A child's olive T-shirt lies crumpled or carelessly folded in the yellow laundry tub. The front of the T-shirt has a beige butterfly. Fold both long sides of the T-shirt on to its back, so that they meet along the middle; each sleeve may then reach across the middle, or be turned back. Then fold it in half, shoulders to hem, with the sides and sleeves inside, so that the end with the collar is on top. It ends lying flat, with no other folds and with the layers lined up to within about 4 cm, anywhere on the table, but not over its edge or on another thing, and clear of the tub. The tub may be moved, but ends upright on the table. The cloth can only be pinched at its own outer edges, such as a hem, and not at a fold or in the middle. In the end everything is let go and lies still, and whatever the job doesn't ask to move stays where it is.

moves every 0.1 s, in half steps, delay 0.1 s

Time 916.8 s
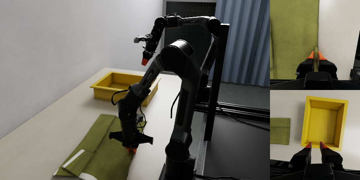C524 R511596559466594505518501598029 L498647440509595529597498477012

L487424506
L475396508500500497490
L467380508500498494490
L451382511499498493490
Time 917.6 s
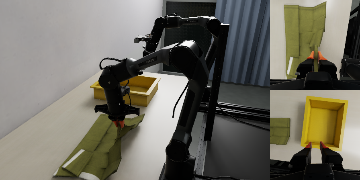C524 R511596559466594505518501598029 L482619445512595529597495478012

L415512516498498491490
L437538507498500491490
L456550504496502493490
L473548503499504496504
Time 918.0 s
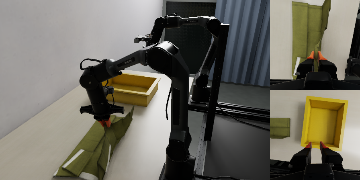C524 R511596559466594505518501598029 L472625447519595527597487480012

L479542503
L474524504503502503514
L473514505503500503505
L463504509501500501509
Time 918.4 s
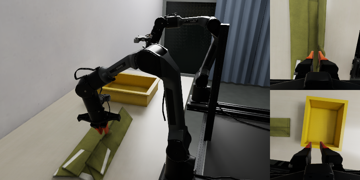C524 R511596559466594505518501598029 L470632447520595525597486479020

L450496512503500503506
L447472512504498504507
L451450508504498504500
L462428496502488509500
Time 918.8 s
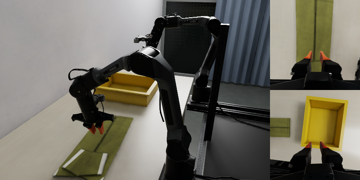C524 R511596559466594505518501598029 L462630450517595527597489479027

L468418485499476514500
L468428461496454517500
L465436445494436521500
L459462424493412519500
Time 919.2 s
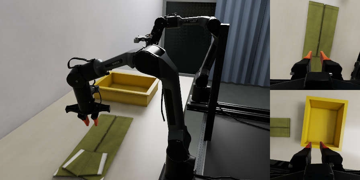C524 R511596559466594505518501598029 L458620447505596528600495500027

L456484408492396518500
L456494395493384514500
L457494388495378510500
L462490384502378509500
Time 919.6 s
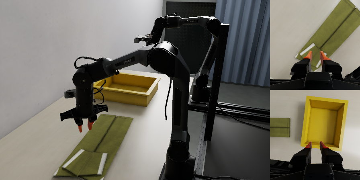C524 R511596559466594505518501598029 L452620431485597518581502558027

L466488383506378510500
L474486395508392512500
L477484408508404515500
L483484432505430514500
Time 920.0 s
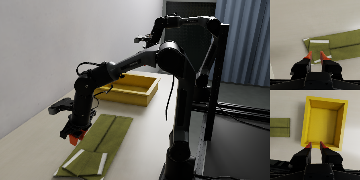C524 R511596559466594505518501598029 L449621415474596508530501595027

L486482448503450513500
L489482470501474510500
L490482482499488508500
L491484490498494507500
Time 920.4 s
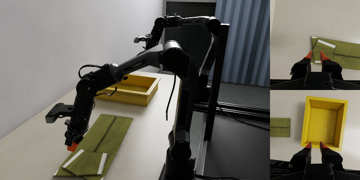C524 R511596559466594505518501598029 L449620410471596503510500599027

L491484490498498507500
L492484491498498507500
L492484491498500507500
L493486493498500507500
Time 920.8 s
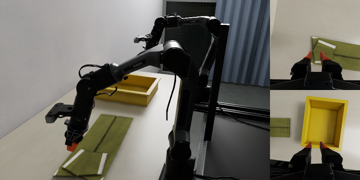C524 R511596559466594505518501598029 L448619409469595502509500600027

L495492494
L496496498
hold
hold
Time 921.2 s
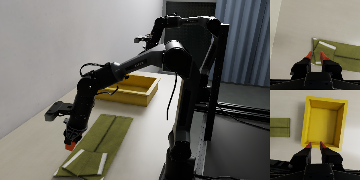C524 R511596559466594505518501598029 L447618408467594502509501600027

hold
L496510498
L490522498501498499500
L478550496
L468578494503496497500
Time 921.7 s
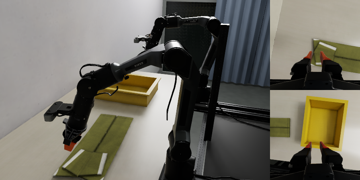C524 R511596559466594505518501598029 L446620408466594502508501600027

L462598493504496496500
L458602495504496496500
L463592498504496496500
L469582501
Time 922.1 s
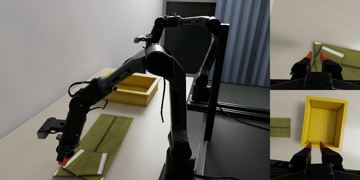C524 R511596559466594505518501598029 L439636406468595502507500600027

L476562503
L481548503
L486530505
L490520504
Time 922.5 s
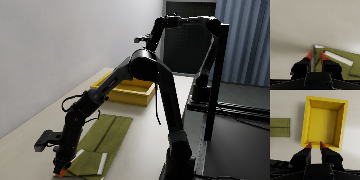C524 R511596559466594505518501598029 L437644406468595502506500600027

L493512504
L493508504
L496506504503498500472
L496506504503498500472
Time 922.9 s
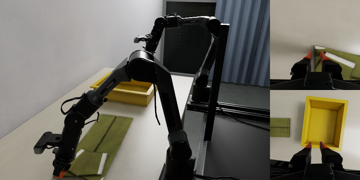C524 R511596559466594505518501598029 L436645406468595502506500600013

L496506504503498500487
L497506503503498500489
L497506503501500499489
L499504501500500500489
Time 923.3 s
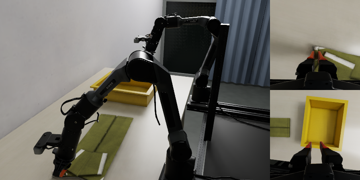C524 R511596559466594505518501598029 L436645406468595503506499600012

hold
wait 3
L500488503500502503490
L501476504500502506490
L502448509496504511490
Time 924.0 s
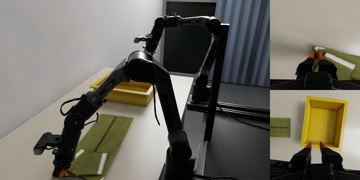C524 R511596559466594505518501598029 L436645407467594503506499600012

L505422514496506517490
L511396525495508518490
L520380535493510517490
L528376550492510512490
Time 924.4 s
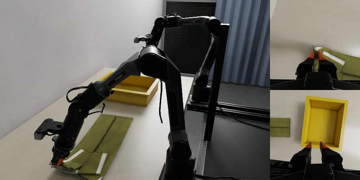C524 R511596559466594505518501598029 L435630410456590503509501600012

L528376558490508509490
L527380570490506506490
L529384576488506505490
L533394586488506505490
